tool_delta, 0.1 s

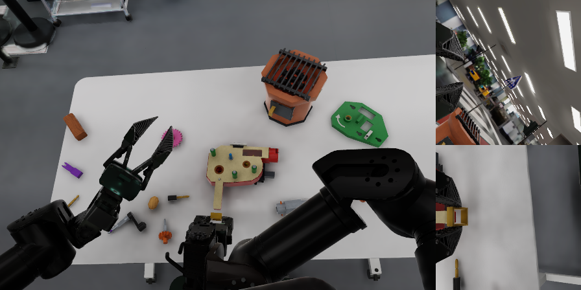R -76 807 175, 4 87 49, -100 0 9, 28. L -167 578 321, 61 -25 75, 73 55 -41, 33. Camera 854, -8 90 42, 100 9 0

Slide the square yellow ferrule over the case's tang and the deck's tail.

R498499505500501501472 L500500500500500500501
